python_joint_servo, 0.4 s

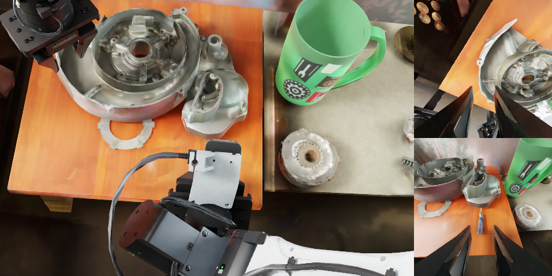R joints 62 77 17 -3 52 52, 220 -76 42, 83 -11 -54, -10 -99 5, 38. L joints -12 117 98 -73 3 -47, 372 121 92, -4 -5 -100, 58 -82 2, 37. Camera -5 3 697, 39 -11 -91, -4 -99 10
right.servo_j([1.082, 1.338, 0.305, -0.045, 0.902, 0.910])
right.gripper.move(0.038)
left.servo_j([-0.209, 2.035, 1.703, -1.267, 0.056, -0.823])
left.gripper.move(0.037)

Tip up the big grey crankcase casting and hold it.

right.servo_j([1.083, 1.342, 0.300, 0.005, 0.946, 0.925])
right.gripper.move(0.037)
left.servo_j([-0.211, 2.043, 1.707, -1.297, 0.062, -0.825])
left.gripper.move(0.036)
